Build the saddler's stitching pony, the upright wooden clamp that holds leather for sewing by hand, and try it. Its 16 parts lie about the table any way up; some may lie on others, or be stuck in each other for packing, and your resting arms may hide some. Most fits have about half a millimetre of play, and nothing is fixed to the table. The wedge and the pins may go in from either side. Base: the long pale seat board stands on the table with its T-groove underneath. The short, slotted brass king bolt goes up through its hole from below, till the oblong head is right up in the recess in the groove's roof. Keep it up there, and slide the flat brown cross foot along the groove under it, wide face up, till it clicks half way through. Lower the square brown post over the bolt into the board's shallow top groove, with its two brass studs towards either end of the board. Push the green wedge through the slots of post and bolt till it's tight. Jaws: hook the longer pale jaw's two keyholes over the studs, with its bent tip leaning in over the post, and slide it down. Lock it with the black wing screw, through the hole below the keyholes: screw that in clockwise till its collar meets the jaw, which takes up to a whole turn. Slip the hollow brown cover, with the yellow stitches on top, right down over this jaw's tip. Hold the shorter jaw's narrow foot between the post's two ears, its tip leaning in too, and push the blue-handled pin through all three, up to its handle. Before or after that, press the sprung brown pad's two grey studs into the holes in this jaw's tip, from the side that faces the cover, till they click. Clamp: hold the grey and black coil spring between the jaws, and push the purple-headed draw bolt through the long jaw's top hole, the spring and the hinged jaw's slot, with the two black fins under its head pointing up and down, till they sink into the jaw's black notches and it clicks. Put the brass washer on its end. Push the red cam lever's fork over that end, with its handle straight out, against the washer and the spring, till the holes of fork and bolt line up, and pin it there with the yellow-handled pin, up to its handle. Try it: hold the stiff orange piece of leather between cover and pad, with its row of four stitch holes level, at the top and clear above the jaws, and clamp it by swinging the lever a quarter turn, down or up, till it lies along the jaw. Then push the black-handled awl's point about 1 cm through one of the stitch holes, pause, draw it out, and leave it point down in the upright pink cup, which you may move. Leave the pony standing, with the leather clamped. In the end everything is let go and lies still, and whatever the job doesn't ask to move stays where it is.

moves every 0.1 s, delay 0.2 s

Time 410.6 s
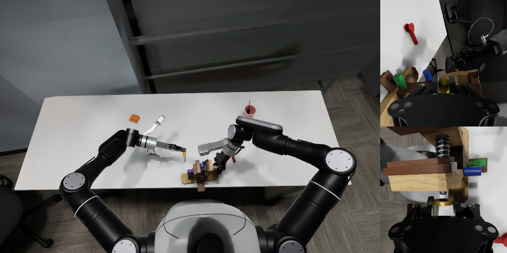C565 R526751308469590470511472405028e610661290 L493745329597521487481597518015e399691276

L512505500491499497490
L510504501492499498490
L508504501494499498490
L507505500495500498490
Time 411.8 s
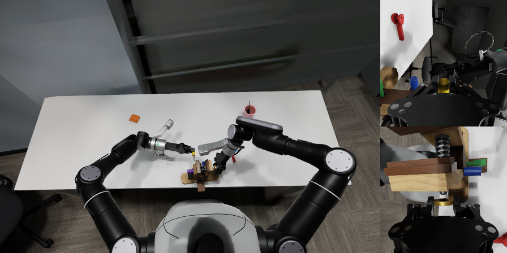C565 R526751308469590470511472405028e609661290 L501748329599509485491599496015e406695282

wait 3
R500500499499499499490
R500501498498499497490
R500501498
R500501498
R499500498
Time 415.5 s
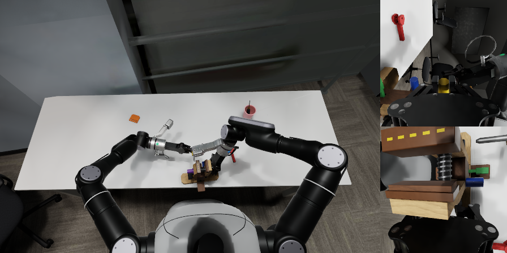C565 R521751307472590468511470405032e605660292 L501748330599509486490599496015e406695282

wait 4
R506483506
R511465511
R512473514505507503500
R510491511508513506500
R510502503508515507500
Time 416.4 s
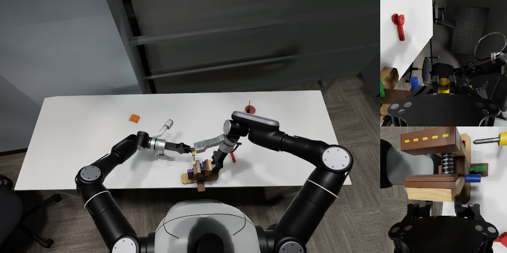C565 R524743311469591471508472404032e609659289 L501748330599509486490599496015e406695282

R509505502509515507500
R510510501509515507500
R511513502508515507500
R512516502508516507500
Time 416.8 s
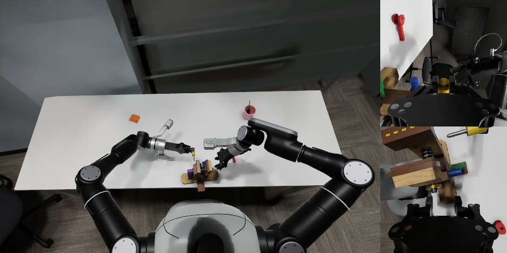C565 R528745314454589495485487402032e624665277 L501748330599509486490599496015e406695282

R513517502508516507500
R514520501507515507500
R515522502508515508500
R516523503508516507500e516522465
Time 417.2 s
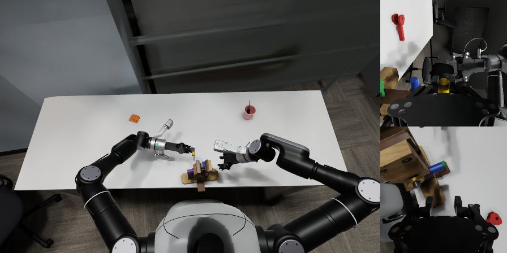C565 R534752318447583518464497407032e633674264 L501748330599509486490599496015e406695282

R517524501507516507500
R516524502507516507500
R517526502507516507500
R516526502507516507500
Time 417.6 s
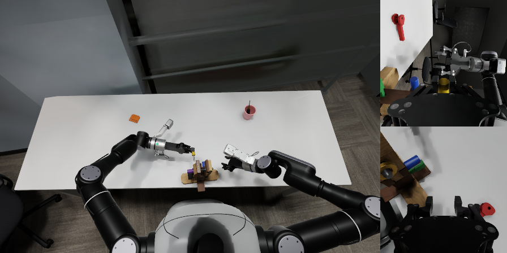C565 R540760321445573541443504418032e638680254 L501748330599509486490599496015e406695282

R517526501507516507500
R516525501507516507500
R517525502507516507500
R515524501507515506500
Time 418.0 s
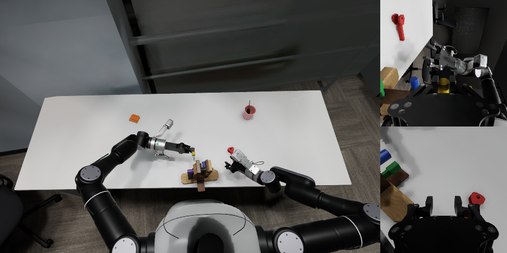C565 R547768325450560563425506434032e638684252 L501748330599509486490599496015e406695282

R514523500507515506500
R512520500507515506500
R511518500507515506500e492526516
R505512498504508504500e496520505
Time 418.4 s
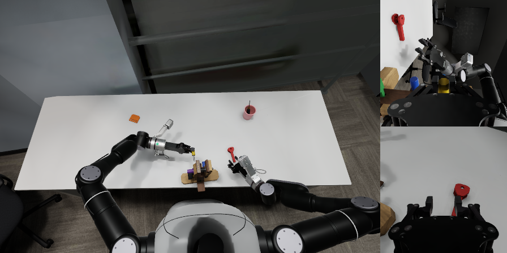C565 R553775327462546580411506454032e636689258 L501748330599509486490599496015e406695282

R504510498504509505500
R507507503507513505500
R503508499504509504500
R500507500502504502500
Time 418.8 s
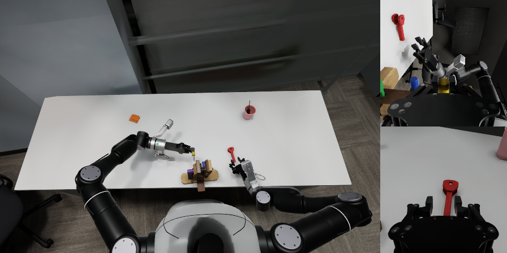C565 R556778328472538588405502469032e633697262 L501748330599509486490599496015e406695282

R500505504502502501500
R499505505502502502500
R500505505502503502500
R500506505502503501500
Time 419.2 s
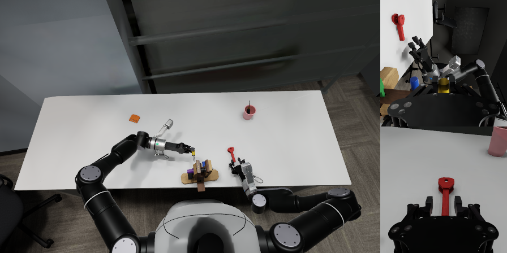C565 R556780329475535590404501473032e631701266 L501748330599509486490599496015e406695282

R499504504
R499501502
hold
hold
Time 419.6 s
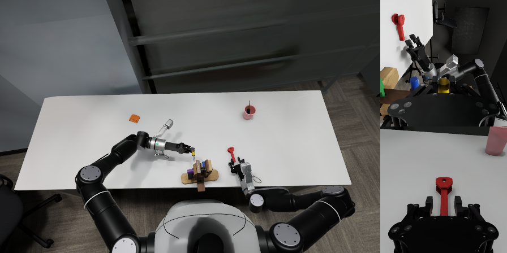C565 R556782331477534591403501475032e629704268 L501748330599509486490599496015e406695282

hold
R499504505
R499508509500501501500
R498508509
R497507507
R498506506
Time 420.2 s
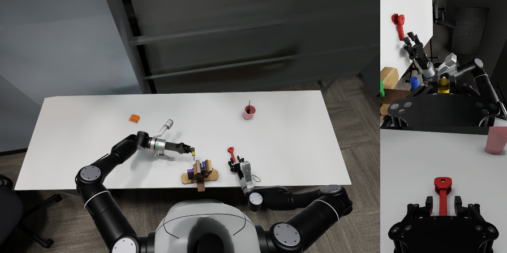C565 R555784333478534591403500476032e628705269 L501748330599509486490599496015e406695282

R498506505
R498505505
R498505505
R498505505
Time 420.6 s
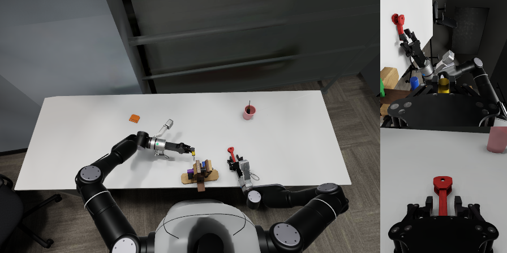C565 R555786336478534591403500476032e626707271 L501748330599509486490599496015e406695282

R499504503
R499502501500500500468
R499500500500500500468
R499500500500500500480
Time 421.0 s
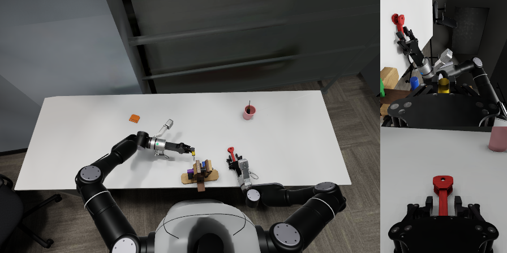C565 R554788337478533592403500476016e625708272 L501748330599509486490599496015e406695282

R499500500500500500489
R499500500500500500489
R500500500500500500489
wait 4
R502484499
R504468498
R516473500500506501490
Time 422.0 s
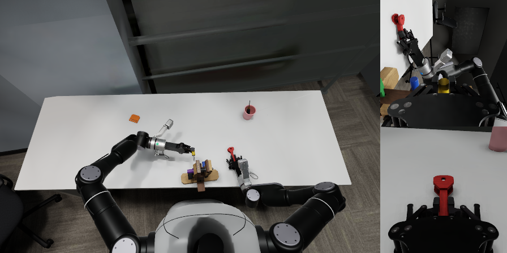C565 R555786336478534591403500476012e626706271 L501748330599509486490599496015e406695282

R524488500499511501490
R525497500499511500490
R513498500500505500490
R509504500500504501490e501505494
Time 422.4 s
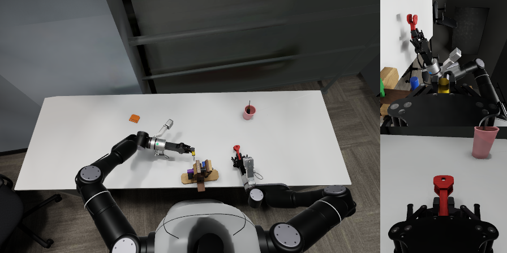C565 R563779337488534593401500487012e629703268 L501748330599509486490599496015e406695282

R508508501500504501490e500508495
R509510500500504500490
R506507500
R502507500
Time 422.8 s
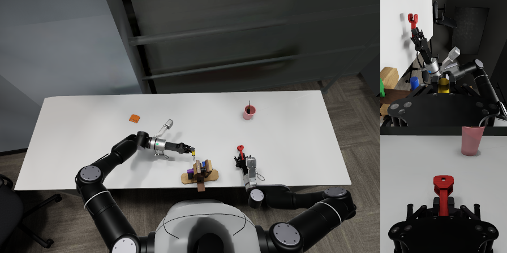C565 R566782337493535594400500493012e630704266 L501748330599509486490599496015e406695282

R500507501
R499507500
R499507500
R499507500
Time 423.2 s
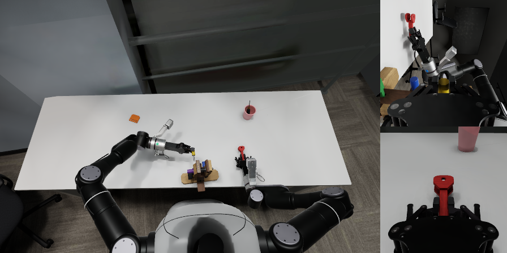C565 R567784337494535594400500493012e629706267 L501748330599509486490599496015e406695282

R499504500e500505496
R499502500e501504495
hold
hold
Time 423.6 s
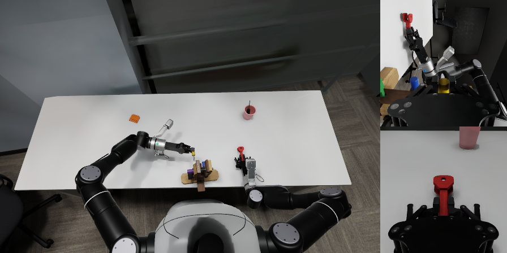C565 R566786337493535594400499493012e628707266 L501748330599509486490599496015e406695282

hold
R500501500
R500502500
R500503500
R499503500
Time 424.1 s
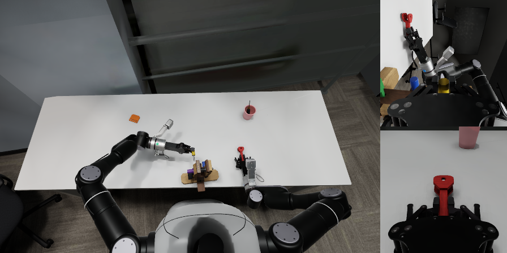C565 R567787337494535594400500493012e628708266 L501748330599509486490599496015e406695282

R499504500
R499504500
R499502499
R499501499
